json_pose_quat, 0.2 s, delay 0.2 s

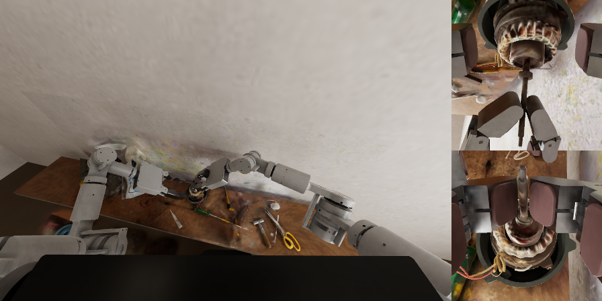R 537 201 161, 10 73 -67, 99 -15 -1, 16. L 519 270 129, 14 -62 -77, 98 22 0, 102. Base. Camera 62 1 960, 69 0 -73, 0 -100 0
{"right": {"position": [0.537, 0.201, 0.161], "rotation": [0.267, -0.694, -0.595, -0.304], "gripper": 0.016}, "left": {"position": [0.519, 0.270, 0.129], "rotation": [0.266, 0.589, 0.733, -0.212], "gripper": 0.102}, "base": [0.000, 0.000, 0.000]}

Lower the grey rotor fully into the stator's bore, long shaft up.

{"right": {"position": [0.535, 0.200, 0.158], "rotation": [0.268, -0.695, -0.594, -0.303], "gripper": 0.015}, "left": {"gripper": 0.101}}
